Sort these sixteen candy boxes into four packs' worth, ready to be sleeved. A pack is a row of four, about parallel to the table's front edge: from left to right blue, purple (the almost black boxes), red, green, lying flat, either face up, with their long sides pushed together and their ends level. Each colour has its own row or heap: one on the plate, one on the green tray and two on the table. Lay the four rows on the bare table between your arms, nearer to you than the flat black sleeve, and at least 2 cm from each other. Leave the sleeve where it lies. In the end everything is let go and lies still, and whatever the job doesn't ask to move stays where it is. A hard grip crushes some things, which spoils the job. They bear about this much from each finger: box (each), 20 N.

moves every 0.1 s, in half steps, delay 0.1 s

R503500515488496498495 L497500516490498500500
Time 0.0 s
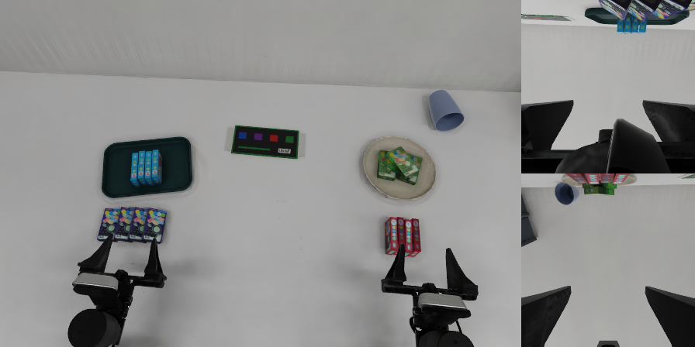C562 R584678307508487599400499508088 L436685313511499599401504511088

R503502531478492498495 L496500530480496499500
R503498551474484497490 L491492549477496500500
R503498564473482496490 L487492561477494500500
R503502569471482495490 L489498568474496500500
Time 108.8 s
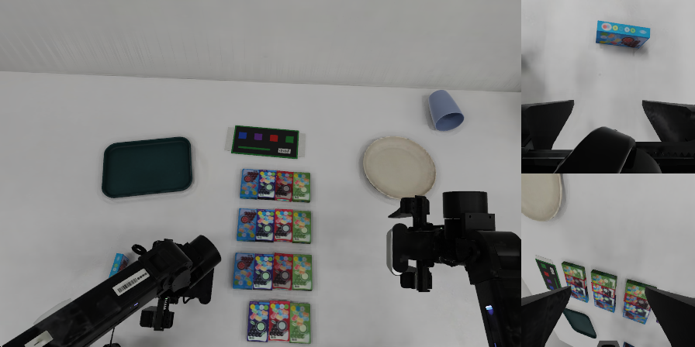C562 R567680310470588536496537407087 L442704293458589515506486599087

L419496514504502534500
L445496507501502524500
L455496508501502521500
L455498508501502521500
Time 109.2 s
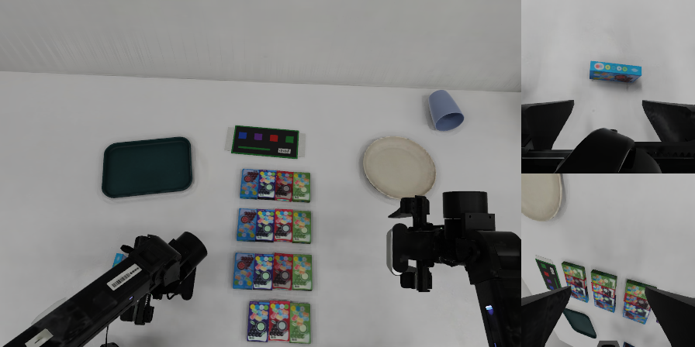C562 R567680310470588536496537407087 L431704296445582517508484598087

L452498508501502521500
L461498507501502518500
L468498505500502516500
L473498501500502513500
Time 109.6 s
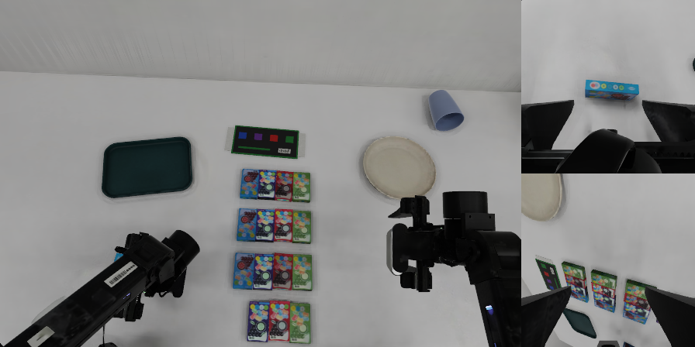C562 R567680310470588536496537407087 L425704298437576519509483598087

L476500501498502512500
L477500500498502512500
L477500500500502513500
L477498500500500513500
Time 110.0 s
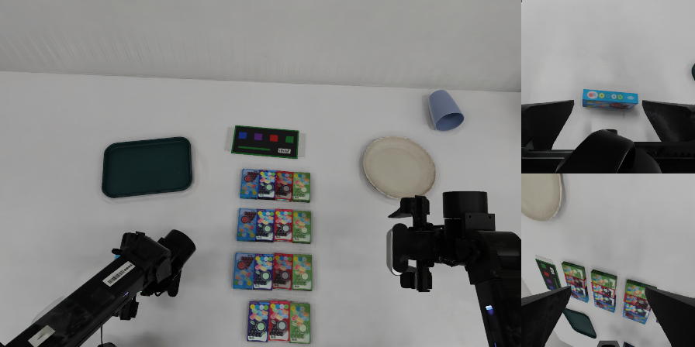C562 R567680310470588536496537407087 L421705298434573520510483598087

L482498501500500510500
L486498499497502507500
L490498497495502506500
L493498497496502505500
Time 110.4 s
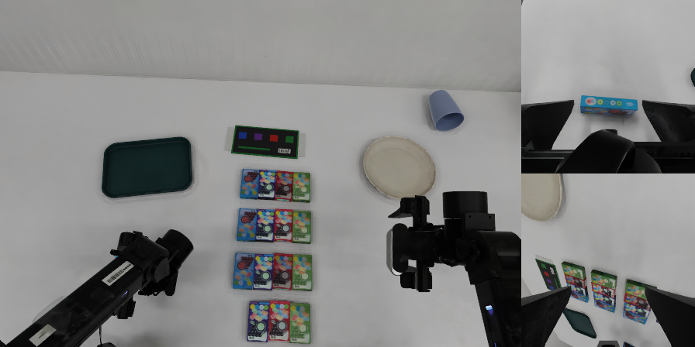C562 R567680310470588536496537407087 L420705299432571520510482598087

L494498495498500506500
L494498495498500506500
L492498494498502506500
L494498495
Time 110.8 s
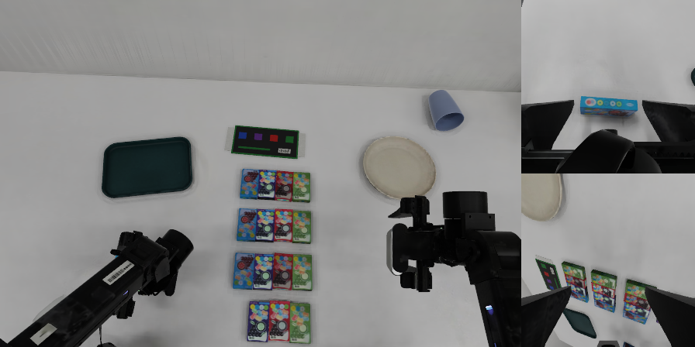C562 R567680310470588536496537407087 L419705299431570520511483598087

L497498497
hold
hold
hold
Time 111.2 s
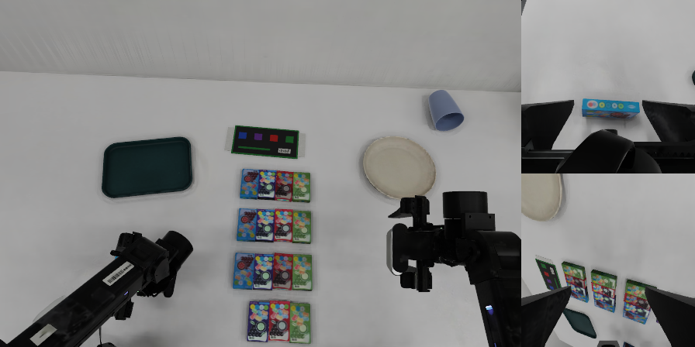C562 R567680310470588536496537407087 L419704299431569520511484598087

L497510503
L496522505
L499520514
L502510522
L504508521500498500500
